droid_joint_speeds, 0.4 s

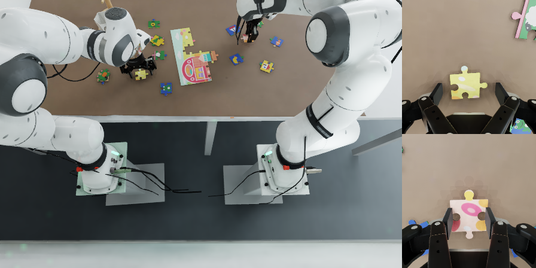R joints 6 11 7 -122 -1 133 101, 547 -266 36, 0 0 -100, -100 -8 0, 45. L joints -7 -13 -24 -156 -10 144 -29, 355 229 2, -1 -1 -100, 15 -99 1, 88. Camera -250 -27 913, 33 -1 -94, 0 -100 1

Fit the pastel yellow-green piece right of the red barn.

[0.00, 0.00, 0.00, 0.00, 0.00, 0.00, 0.00, 0.56, 0.02, -0.01, -0.03, 0.01, -0.01, -0.02, 0.01, 0.00]
